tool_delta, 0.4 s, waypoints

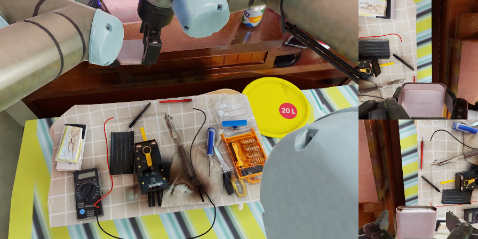R -65 608 456, -25 97 -2, 8 0 -100, 88. L -136 616 451, 28 96 2, -7 0 100, 66. Camera 840, 2 91 41, 100 -3 0

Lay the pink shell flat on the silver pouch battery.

R531500446500499500488 L500500500500500500460
